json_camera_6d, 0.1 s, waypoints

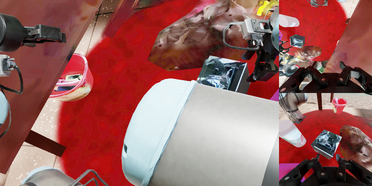R 295 -66 835, -16 48 86, -2 -87 48, 67. L -216 -126 742, 43 -4 90, -90 3 43, 88. Camera 868, -40 -43 -81
{"right": {"position": [0.295, -0.066, 0.835], "rotation": [-0.987, -0.057, -0.151, -0.024, -0.874, 0.484], "gripper": 0.067}, "left": {"position": [-0.216, -0.126, 0.742], "rotation": [0.049, 0.999, 0.023, -0.902, 0.034, 0.431], "gripper": 0.088}}

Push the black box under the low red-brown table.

{"right": {"position": [0.300, -0.058, 0.850], "rotation": [-0.987, -0.055, -0.151, -0.025, -0.876, 0.481], "gripper": 0.066}, "left": {"position": [-0.216, -0.126, 0.742], "rotation": [0.049, 0.999, 0.023, -0.902, 0.034, 0.431], "gripper": 0.088}}
